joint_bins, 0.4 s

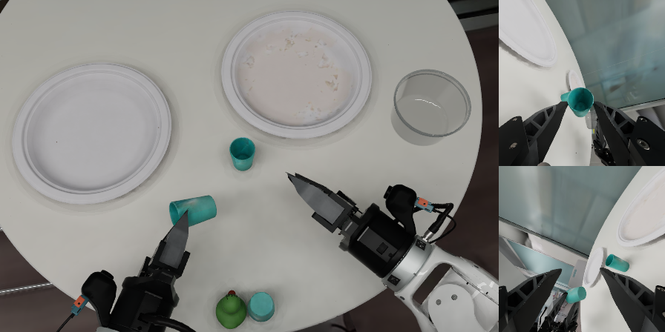R joints -126 -91 101 -115 56 31 33, 364 -111 140, 85 53 1, 23 -34 -91, 59. L joints 122 -100 -96 -115 -50 43 -22, 366 51 110, 79 -60 -16, -8 -36 93, 38. Camera 168 20 750, 35 -12 -93, -31 -95 0

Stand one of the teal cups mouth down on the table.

134 127 130 133 153 163 117 205 124 128 138 141 90 126 140 0
